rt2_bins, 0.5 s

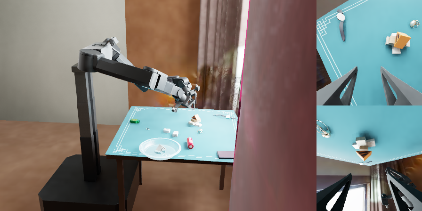R 574 22 137, 49 46 -74, -69 72 0, 84. L 602 182 100, 43 -26 -87, -53 -85 0, 55. Camera 548 -1832 816, -9 94 -34, 100 10 0

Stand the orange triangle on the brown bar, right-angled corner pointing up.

0 117 124 126 128 128 127 38 128 128 128 128 128 128 112
